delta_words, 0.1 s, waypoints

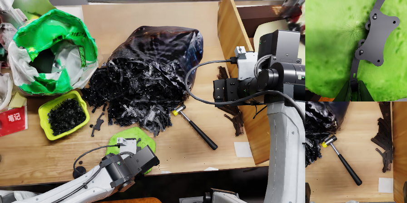R 216 469 282, -3 89 46, 100 0 6, 98. L -94 722 133, -5 95 30, 100 3 7, 9. Camera 774, -2 88 48, 100 2 0

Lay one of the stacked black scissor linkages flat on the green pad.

R right 0 tipaway 0 L right 2 down 6 away 6 tipaway 2 ccw 3 tipright 1 close 9
